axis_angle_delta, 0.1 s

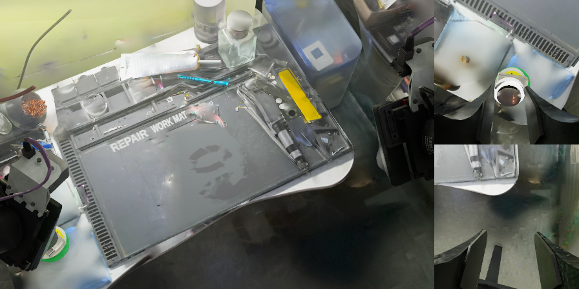R 285 -239 175, 55 15 -82, 26 -97 0, 59. L 259 269 67, 43 -37 -83, -64 -77 1, 37. Camera 53 35 806, 39 -4 -92, -11 -99 0

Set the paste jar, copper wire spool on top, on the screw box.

right position: 0.0 0.0 0.0; gripper: 6.0
left position: -0.1 -0.1 -0.2; rotation: -0.58 0.68 0.44 0.6; gripper: 2.6
